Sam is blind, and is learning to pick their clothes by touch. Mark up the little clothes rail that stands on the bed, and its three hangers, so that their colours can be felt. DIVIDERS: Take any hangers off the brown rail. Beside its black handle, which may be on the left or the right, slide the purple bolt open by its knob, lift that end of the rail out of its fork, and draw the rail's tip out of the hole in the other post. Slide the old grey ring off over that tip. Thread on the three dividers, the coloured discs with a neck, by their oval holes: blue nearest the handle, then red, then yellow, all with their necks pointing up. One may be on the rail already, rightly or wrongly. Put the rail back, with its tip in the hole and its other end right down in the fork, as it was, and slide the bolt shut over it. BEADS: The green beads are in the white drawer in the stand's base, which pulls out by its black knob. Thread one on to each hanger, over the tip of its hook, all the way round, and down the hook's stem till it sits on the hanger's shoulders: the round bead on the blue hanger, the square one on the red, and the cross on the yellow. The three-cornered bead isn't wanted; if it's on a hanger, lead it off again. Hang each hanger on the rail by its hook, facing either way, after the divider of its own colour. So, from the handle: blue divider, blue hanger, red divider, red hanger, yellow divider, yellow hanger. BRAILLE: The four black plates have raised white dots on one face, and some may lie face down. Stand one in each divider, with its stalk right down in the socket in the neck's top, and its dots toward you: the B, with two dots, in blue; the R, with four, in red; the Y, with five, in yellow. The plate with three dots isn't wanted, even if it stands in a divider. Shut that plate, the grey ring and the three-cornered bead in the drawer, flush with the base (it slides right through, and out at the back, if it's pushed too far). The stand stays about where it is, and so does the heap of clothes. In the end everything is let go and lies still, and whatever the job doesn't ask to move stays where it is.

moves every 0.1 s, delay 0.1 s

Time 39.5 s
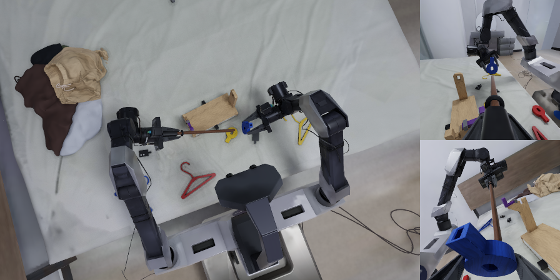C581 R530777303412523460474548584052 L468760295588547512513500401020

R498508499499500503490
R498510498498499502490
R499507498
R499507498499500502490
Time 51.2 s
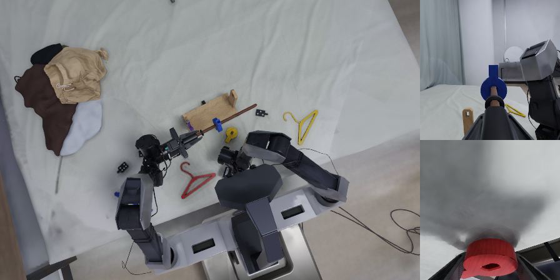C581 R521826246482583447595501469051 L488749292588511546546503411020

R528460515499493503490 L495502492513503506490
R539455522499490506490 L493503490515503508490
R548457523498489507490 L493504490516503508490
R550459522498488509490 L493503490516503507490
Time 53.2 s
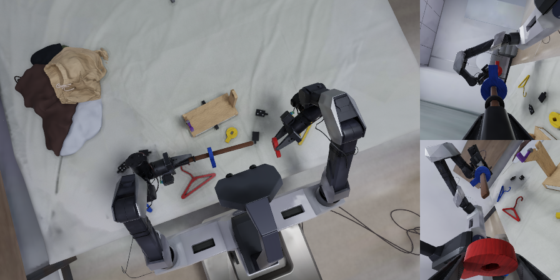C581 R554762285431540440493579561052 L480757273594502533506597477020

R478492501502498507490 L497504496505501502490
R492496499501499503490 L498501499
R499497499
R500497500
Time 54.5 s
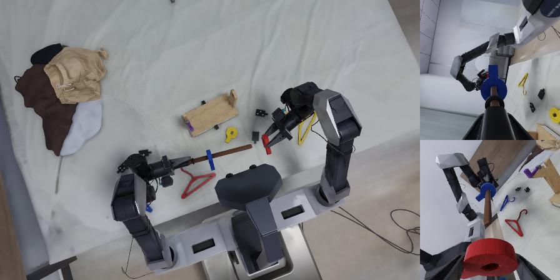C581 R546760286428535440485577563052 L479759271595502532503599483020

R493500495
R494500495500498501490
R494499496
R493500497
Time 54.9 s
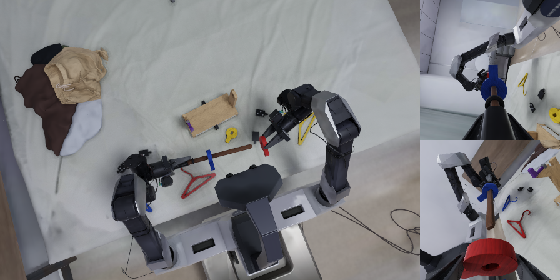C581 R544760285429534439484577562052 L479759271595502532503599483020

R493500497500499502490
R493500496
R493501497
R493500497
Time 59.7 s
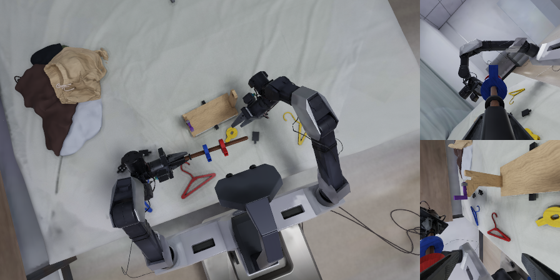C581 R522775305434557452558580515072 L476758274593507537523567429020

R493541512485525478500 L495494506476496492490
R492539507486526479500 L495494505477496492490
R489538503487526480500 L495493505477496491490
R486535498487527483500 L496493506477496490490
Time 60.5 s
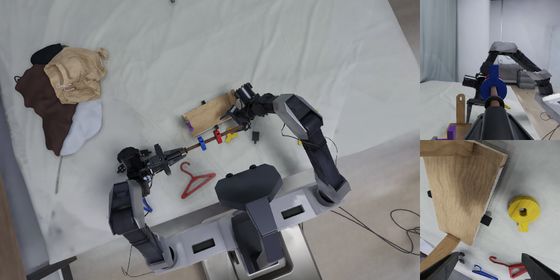C581 R513803310440577478563529428072 L474755278591510540541490409020

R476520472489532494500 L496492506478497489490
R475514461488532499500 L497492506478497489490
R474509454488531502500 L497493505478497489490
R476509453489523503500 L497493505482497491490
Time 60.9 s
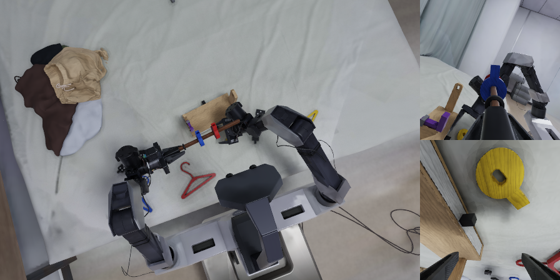C581 R503810301438578496519510402072 L473753280591509541540452422020

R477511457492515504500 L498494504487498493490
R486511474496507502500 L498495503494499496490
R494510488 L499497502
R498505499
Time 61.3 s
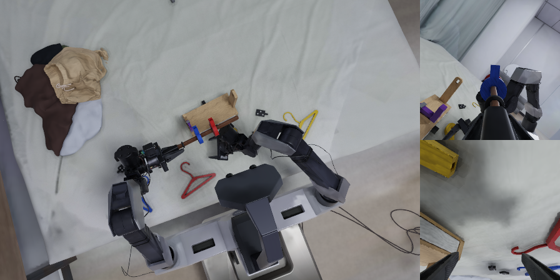C581 R495813287435576500500500400072 L472751281591508541536436432020

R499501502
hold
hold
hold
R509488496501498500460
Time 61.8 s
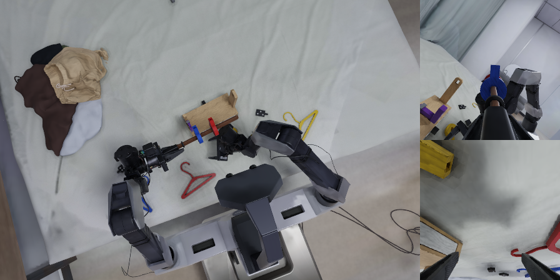C581 R495814287435576500500500400072 L472751281591508541536436432020

R519476490501496499460
R533472474501490499463
R541473461502485499482
R531482445501476496493
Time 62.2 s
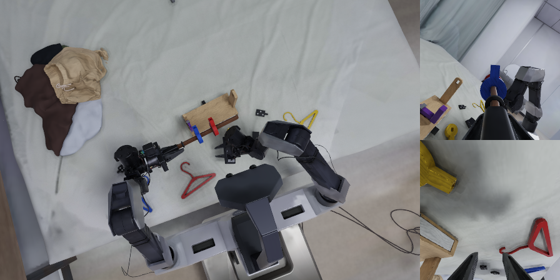C581 R505808280437578495509501400026 L472751281591508541536436432020

R515487438501468496500
R482493446501470497500
R458499457501474497500
R449509470501482499500
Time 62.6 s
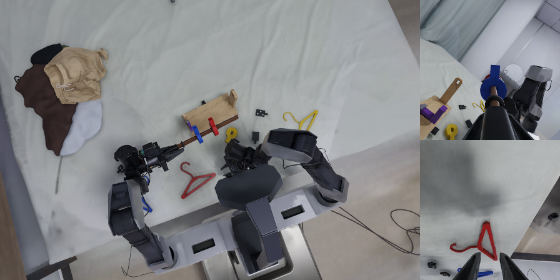C581 R506804259448581474547501411022 L472751281591508541536436432020

R458521477500489498500
R477521486500494498500
R491516491
R500508495
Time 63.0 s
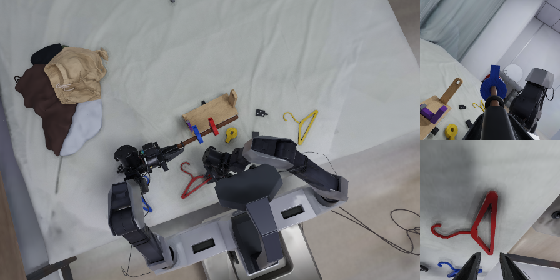C581 R492809253453582467558501418022 L472751281591508541536436432020

R500502498
hold
hold
R496505497
R493511495
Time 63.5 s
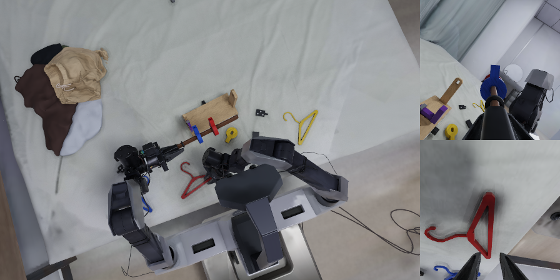C581 R492811252454582467558500419022 L472751281591508541536436432020

R490519491
R489525489
R488528488
R488529488
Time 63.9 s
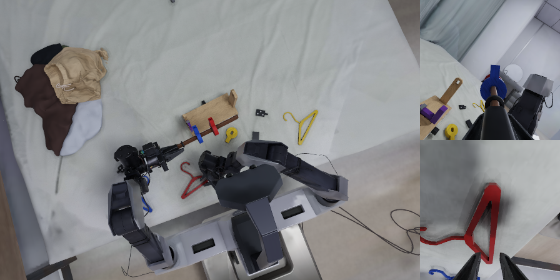C581 R487817249453582467559502419022 L472751281591508541536436432020

R491523489
R494518491
R496512494
R497508497
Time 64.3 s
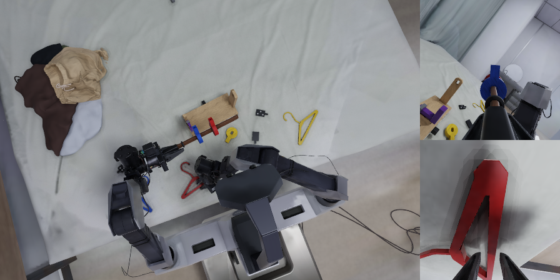C581 R484824246453582467559501419022 L472751281591508541536436432020

R498505498
R499502499
R501501499499501500477
R501501499499501499477
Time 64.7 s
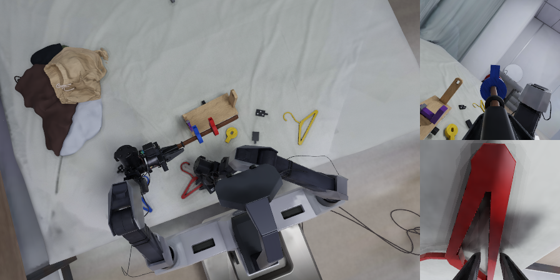C581 R483826246453582467559501419016 L472751281591508541536436432020

R501501499500500499491
R501501499500500499492
R501501499500500499492
R501501499500500500492
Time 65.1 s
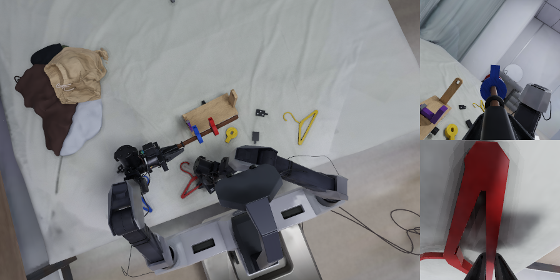C581 R482826246453582467558501419008 L472751281591508541536436432020

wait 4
R509493510500501499492
R518486521499502499492
R530483538499505498492
R535481553500507499492
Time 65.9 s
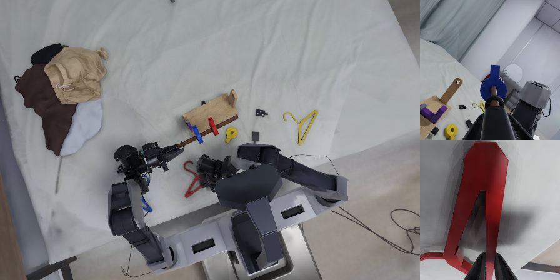C581 R489825248456583467558498418009 L472751281591508541536436432020

R538479556500509500492
R540478555500510500492
R542477552500510500492
R543475551500510500492
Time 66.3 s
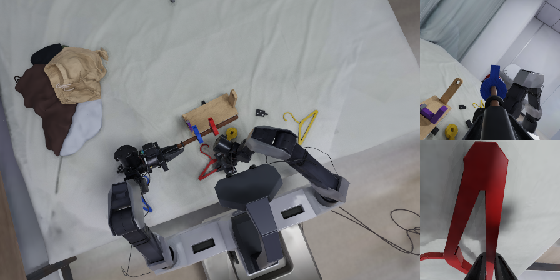C581 R505819267456584470549495413009 L472751281591508541536436432020

R545473548500511501492
R547472546500512501492
R549472543500512500492
R550471541500513500492
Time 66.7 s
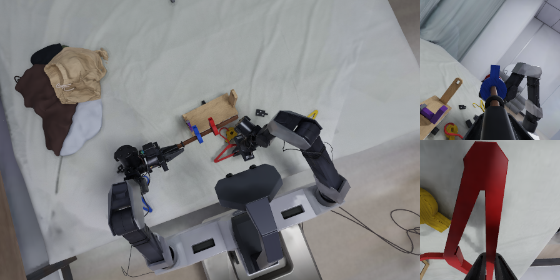C581 R524811282453585474537492407009 L472751281591508541536436432020

R552471538501514501492
R554471537501515501492
R555472534501516500492
R556473533502517500492
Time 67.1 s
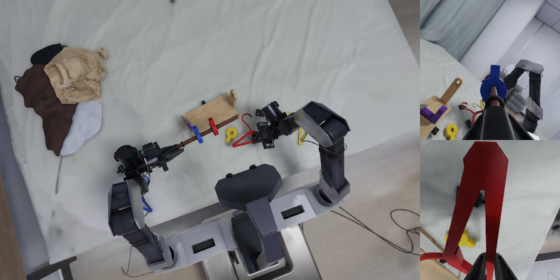C581 R545802295450585481520490403009 L472751281591508541536436432020

R558476532502518501492
R559479532503518501492
R561487534504519500492
R561493535504519500492
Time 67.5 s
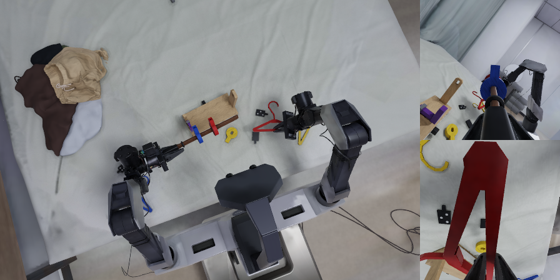C581 R567795306447584493498491400009 L472751281591508541536436432020

R562502535504518500492
R561509535504517500492
R561521530503515500492
R560527526503513500492
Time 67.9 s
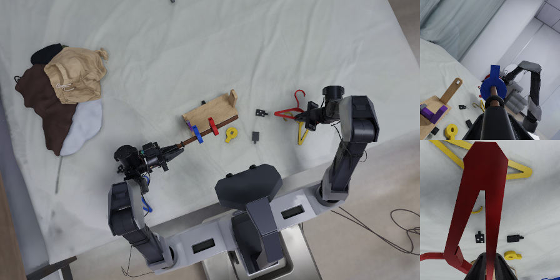C581 R589796318447584509477496403009 L472751281591508541536436432020

R557536519503511500492
R555541515503510501492
R542540507501507501492
R532538502501505500492
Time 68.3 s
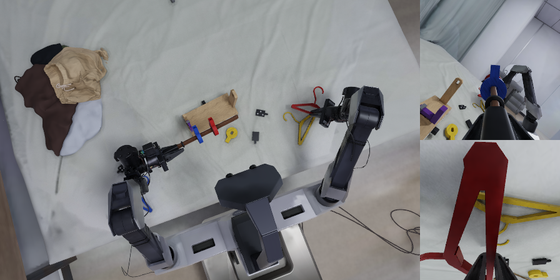C581 R610809326448583520464500407009 L472751281591508541536436432020

R516522500
R507507501
R502499502
R502498503
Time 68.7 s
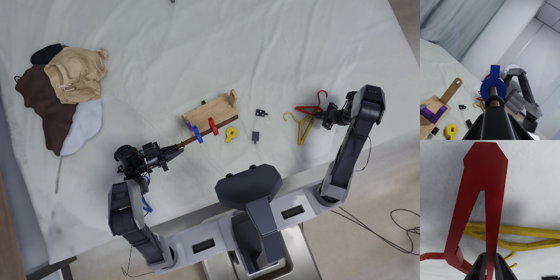C581 R615817325449583521461500408009 L472751281591508541536436432020

R502498503
R502497503
R501498502
R501499502
hold
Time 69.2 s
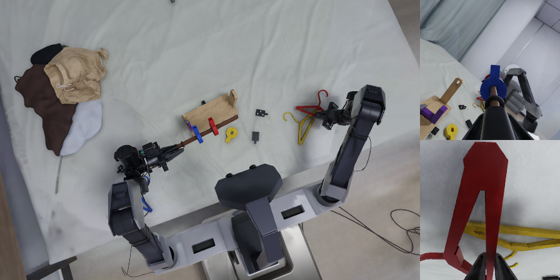C581 R615817326448583522461500408009 L472751281591508541536436432020

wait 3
R498503499499500500492
R496507497
R495513497
R494517495497500500492
R495516494497500500492
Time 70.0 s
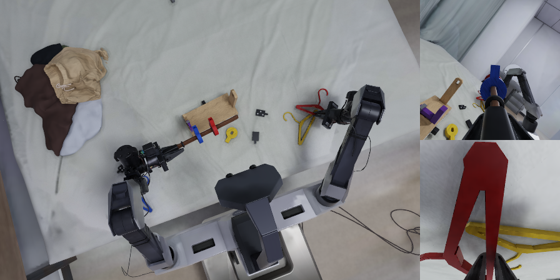C581 R615819327449583524462503408009 L472751281591508541536436432020

R497514496
R498511497
R498509497
R498506497
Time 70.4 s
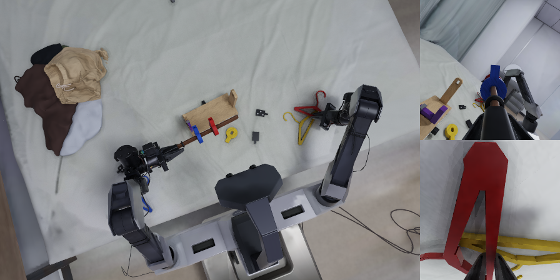C581 R615823326449583523462502408009 L472751281591508541536436432020

R498503497
R498502498
R498502498
R498502498
R498502498
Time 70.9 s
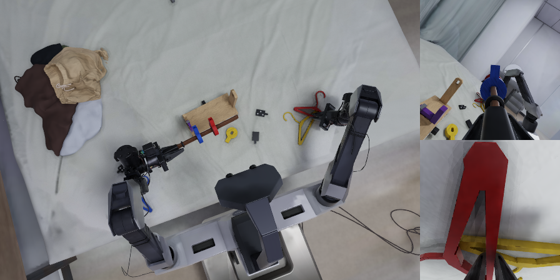C581 R614823326449583522462501408009 L472751281591508541536436432020

R499501498
hold
hold
R500501499499500500514
R500501500499500500514
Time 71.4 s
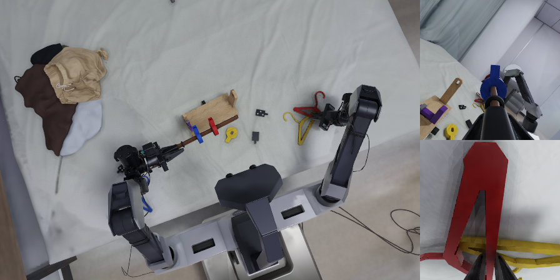C581 R614824326449583522462501408010 L472751281591508541536436432020

R500500500500500500510
hold
hold
hold
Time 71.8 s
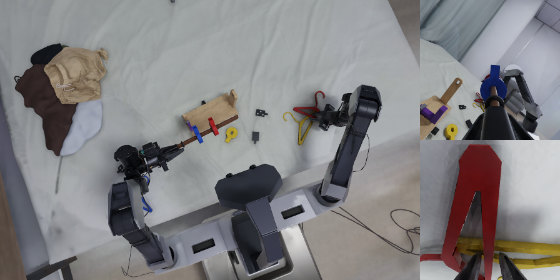C581 R614824325449583521461500408021 L472751281591508541536436432020

R505492500
R510484499
R504473498500496499540
R497465499500492497540
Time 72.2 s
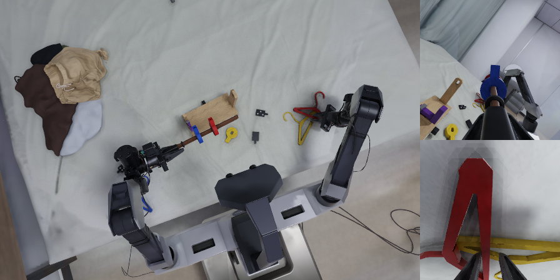C581 R615821323448584519463498407028 L472751281591508541536436432020

R471475496498484492534
R448488493497476489516
R433498486498469489506
R434503481500468489500
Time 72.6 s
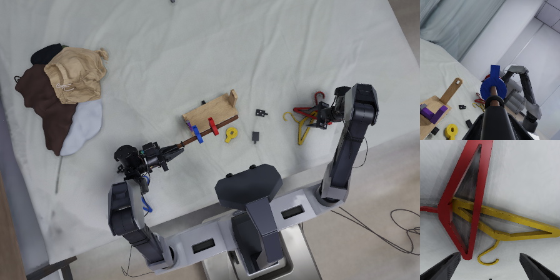C581 R604814321457590504486497401068 L472751281591508541536436432020

R438505477502467489500
R441505476503465489500
R444504474505465489500
R445503474507465490500
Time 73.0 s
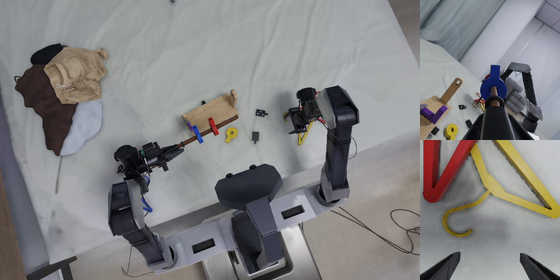C581 R581817313476597491530498405069 L472751281591508541536436432020

R446501475509464491500
R447500476511463491500
R447497479512464492500
R446495480512464493500
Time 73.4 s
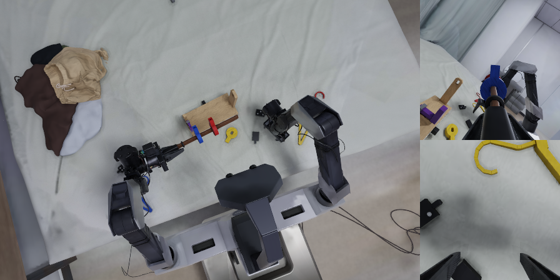C581 R562818304496600498572502431069 L472751281591508541536436432020

R444492483514465494500
R441489484515466494500
R438485490515467495500
R436482494515469496500
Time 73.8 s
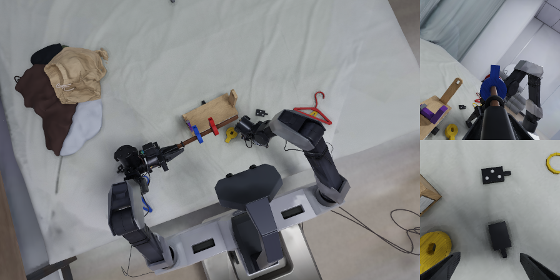C581 R541813300502598520596503473069 L472751281591508541536436432020

R448491503511477497500
R460501510507485497500
R483509510504494498500
R495511505
